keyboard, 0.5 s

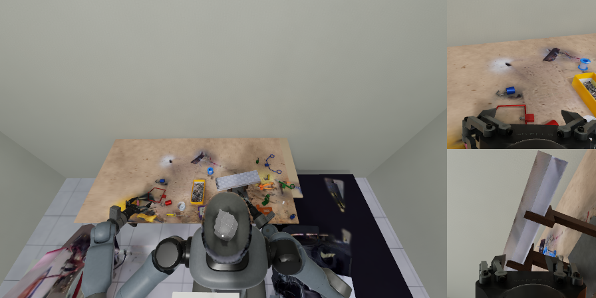R 72 1110 516, -55 -2 83, 26 95 20, 65. L -514 1059 456, 23 58 78, 96 0 -28, 103. Camera 1254, -2 78 62, 100 3 0

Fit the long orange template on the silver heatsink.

R> d4 f14 s18 i8 q21 l18 z2
